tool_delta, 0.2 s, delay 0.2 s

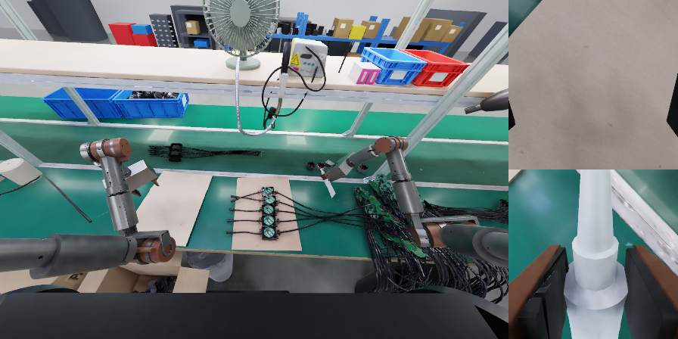R 372 594 517, -30 91 29, 71 1 70, 23. L -448 595 420, 0 97 26, 79 -16 59, 72. Base. Head 0 49. Camera 720, 3 74 67, 100 -4 0

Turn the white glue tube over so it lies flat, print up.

R506485483515559478497 L500500500500500500500 B500500498
